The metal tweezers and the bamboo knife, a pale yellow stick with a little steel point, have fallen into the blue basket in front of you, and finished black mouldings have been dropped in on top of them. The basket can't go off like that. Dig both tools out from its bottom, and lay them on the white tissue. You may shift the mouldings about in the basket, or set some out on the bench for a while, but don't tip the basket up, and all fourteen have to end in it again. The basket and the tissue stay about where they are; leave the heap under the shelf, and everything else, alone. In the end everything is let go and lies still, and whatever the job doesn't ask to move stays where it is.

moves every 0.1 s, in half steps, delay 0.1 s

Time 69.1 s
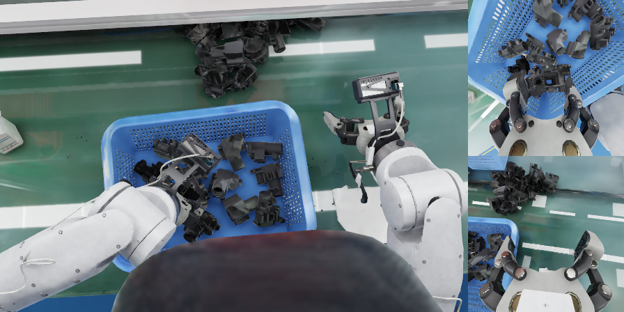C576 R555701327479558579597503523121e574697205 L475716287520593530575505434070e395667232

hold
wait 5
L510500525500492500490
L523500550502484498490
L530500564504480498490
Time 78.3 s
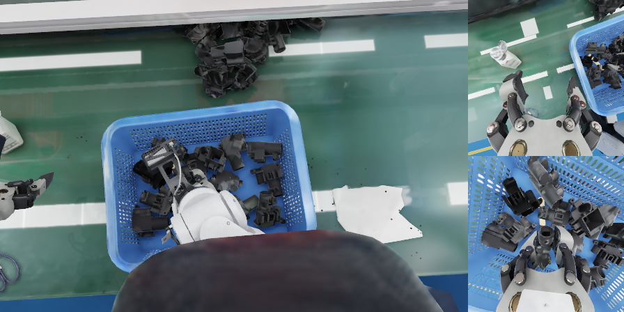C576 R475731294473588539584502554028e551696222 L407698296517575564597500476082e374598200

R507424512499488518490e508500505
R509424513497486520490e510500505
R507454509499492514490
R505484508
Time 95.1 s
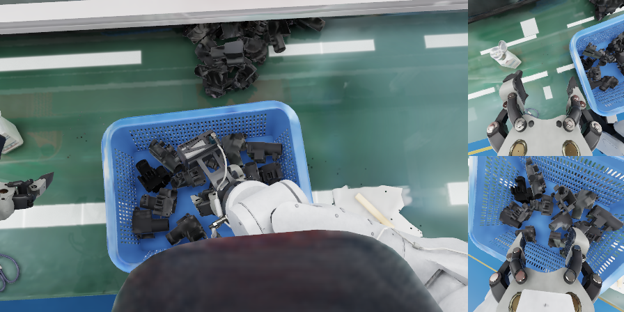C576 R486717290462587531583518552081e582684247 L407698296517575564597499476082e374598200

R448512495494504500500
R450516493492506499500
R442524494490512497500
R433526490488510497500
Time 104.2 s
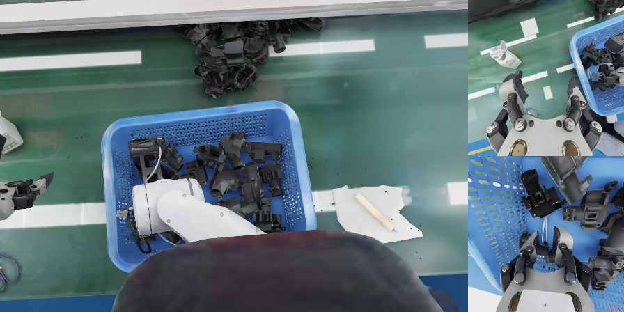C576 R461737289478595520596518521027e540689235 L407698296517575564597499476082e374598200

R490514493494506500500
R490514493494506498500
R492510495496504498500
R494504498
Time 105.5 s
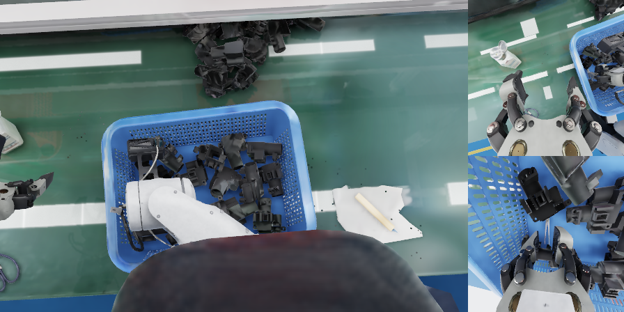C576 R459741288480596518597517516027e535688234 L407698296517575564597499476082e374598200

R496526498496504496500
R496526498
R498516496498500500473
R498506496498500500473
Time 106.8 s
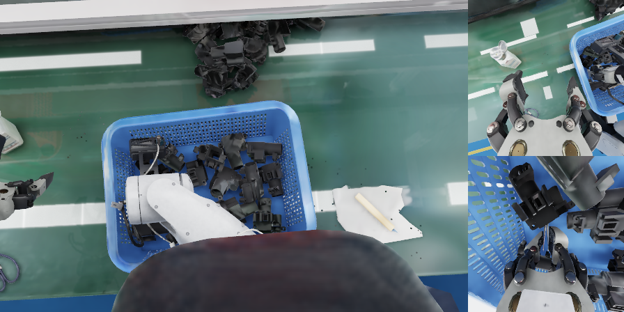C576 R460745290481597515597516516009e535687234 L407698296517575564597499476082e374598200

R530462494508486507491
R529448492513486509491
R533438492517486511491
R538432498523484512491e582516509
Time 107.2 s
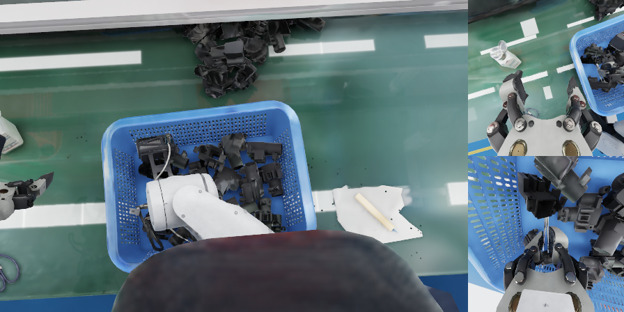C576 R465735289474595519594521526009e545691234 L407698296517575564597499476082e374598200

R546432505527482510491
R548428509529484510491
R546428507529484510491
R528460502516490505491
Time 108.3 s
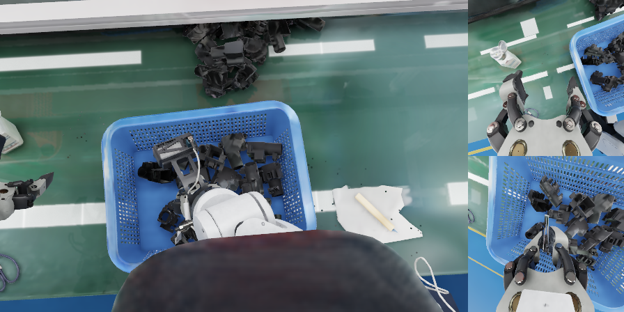C576 R477716289461585536587521545009e565694233 L407698296517575564597499476082e374598200

R571486491502496498491
R573486491
R576484495504496498491
R552488499
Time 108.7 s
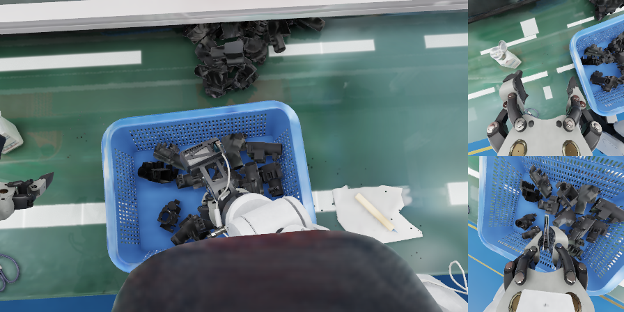C576 R489713287460585535585521548009e577692232 L407698296517575564597499476082e374598200

R552494497502498498491
R563494492e569478494
R577492493500498496491e583468493
R554496500
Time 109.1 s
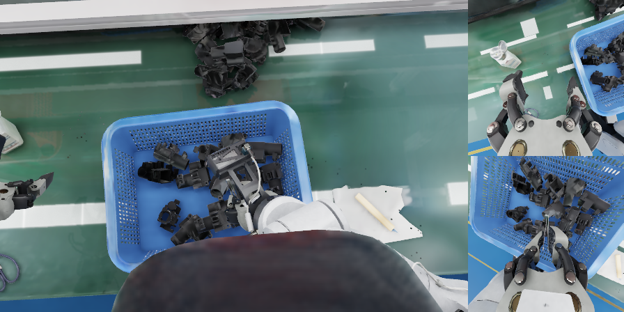C576 R501712285459585534584520550009e590689230 L407698296517575564597499476082e374598200

R552496501
R563498494500496498491e571462485
R578502495e585448481
R558502502
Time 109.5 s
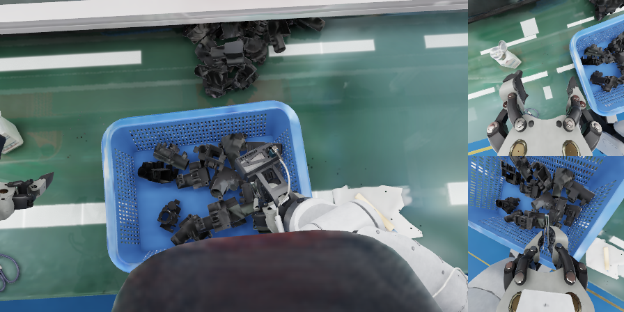C576 R514711284459585533583519552009e603683227 L407698296517575564597499476082e374598200

R556502498500500496491
R563502492498496498491
R578504495e574432471
R554504498500500496491e555444488
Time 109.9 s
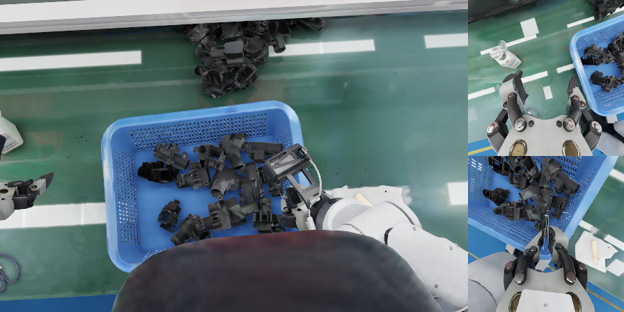C576 R524711283459585532582519553009e613675222 L407698296517575564597499476082e374598200

R560504498501498492491
R565500494
R580502495498498494491
R557506494498498494491
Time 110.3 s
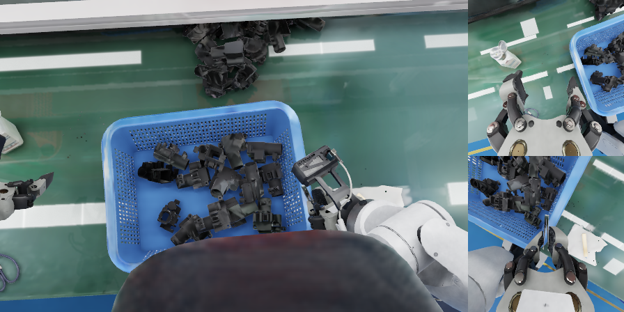C576 R536711282460586531582518555009e624663217 L407698296517575564597499476082e374598200

R556510496498500494491
R565512492496498496491
R581516493497496492491
R559514494497498492491
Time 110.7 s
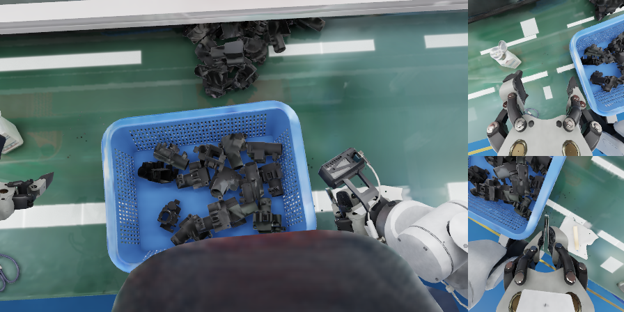C576 R547711281460587529581518556009e631648213 L407698296517575564597499476082e374598200

R547536493493496488491
R538556496491494489491
R538562500491496489491
R522536503494498494491
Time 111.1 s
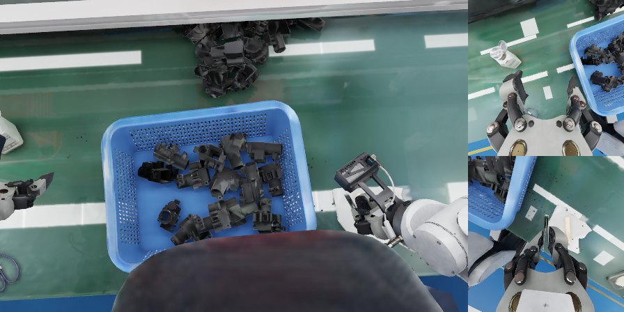C576 R558721280468592522580514559009e633643213 L407698296517575564597499476082e374598200

R512540505494498496491
R512558507493496491491
R510570505489496489491
R500542506492498495491
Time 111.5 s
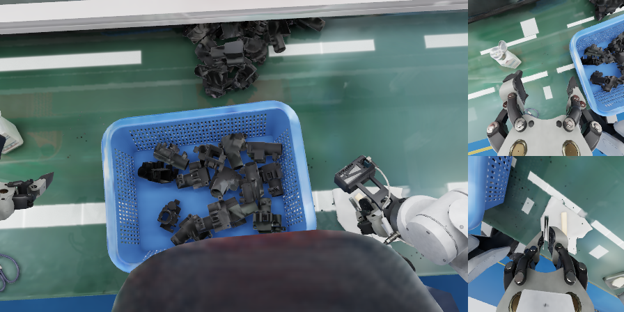C576 R561731280473595517579512560009e630652213 L407698296517575564597499476082e374598200

R499544508494498496491
R510560507493494491491
R508564503490496493491
R502548504
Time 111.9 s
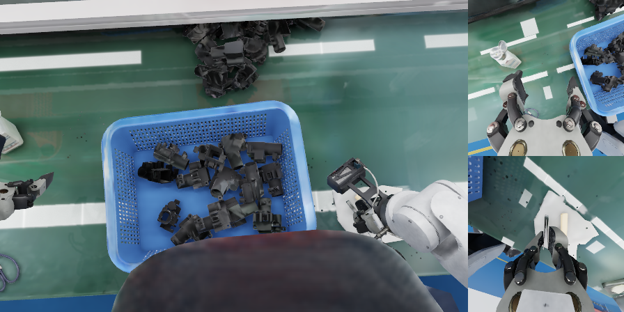C576 R563742280478597510578511562009e626661214 L407698296517575564597499476082e374598200

R498538504
R496520502500500500514
R496506502500500500513
R498500502500500500510
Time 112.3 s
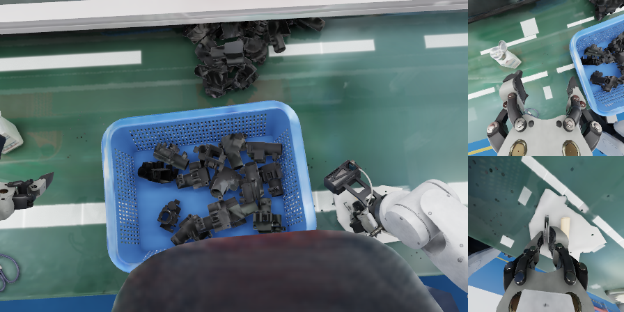C576 R563748280479597509578511562015e623665215 L407698296517575564597499476082e374598200

hold
hold
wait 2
R500482502
R500462502
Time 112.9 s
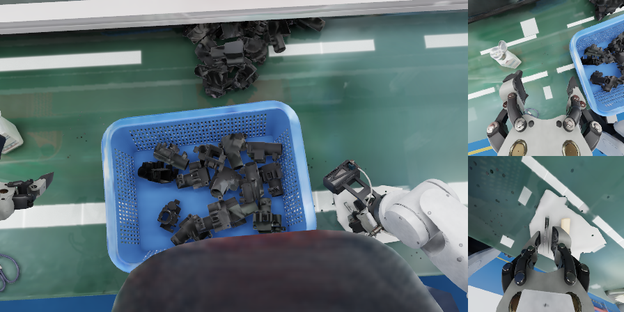C576 R563748280479597508578512562021e624664215 L407698296517575564597499476082e374598200

R506426502510502505500
R514400503517504511500
R526392496521506511500
R533390490521506511500
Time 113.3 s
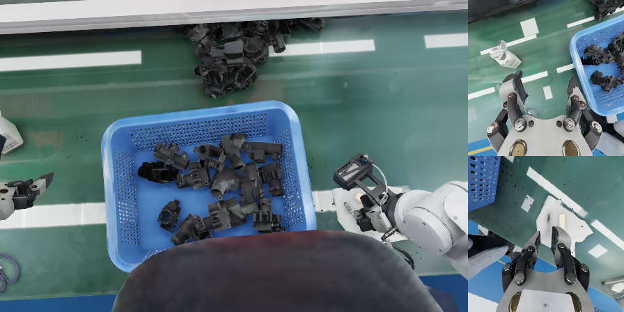C576 R563731282471594518579513560021e629650214 L407698296517575564597499476082e374598200

R527440484510500501500
R529478488503498492500e494386536
R514496493500498494500
hold
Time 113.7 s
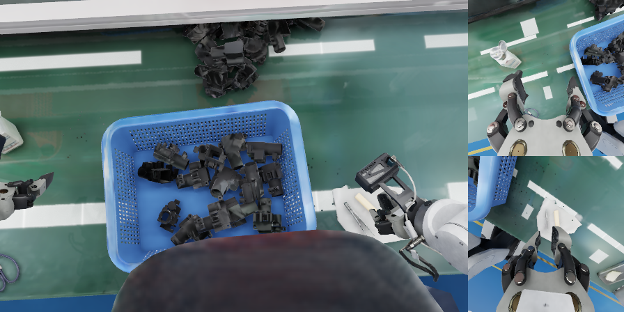C576 R566720281469592525580511560021e634618221 L407698296517575564597499476082e374598200

hold
hold
hold
hold
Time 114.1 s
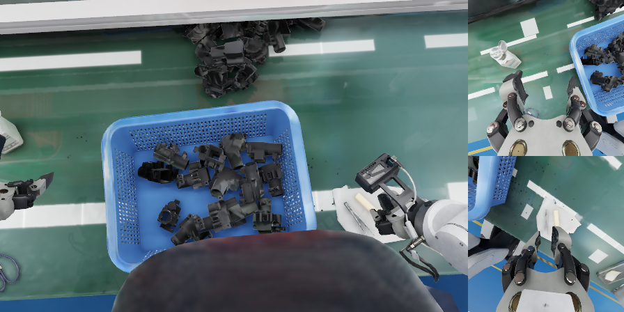C576 R566720280469592525580510560021e634618221 L407698296517575564597499476082e374598200

hold
hold
hold
hold
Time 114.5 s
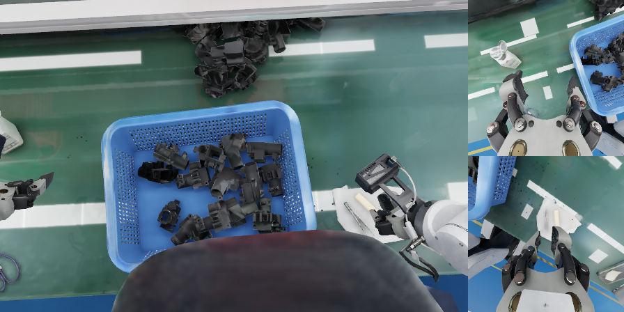C576 R566720280469592525580510560021e634618221 L407698296517575564597499476082e374598200

hold
hold
hold
hold
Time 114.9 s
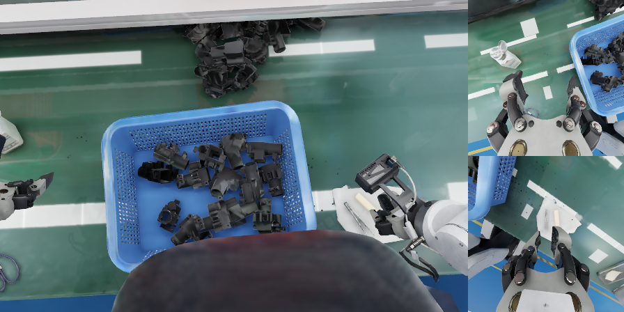C576 R566720280469592525580510560021e634618221 L407698296517575564597499476082e374598200

done
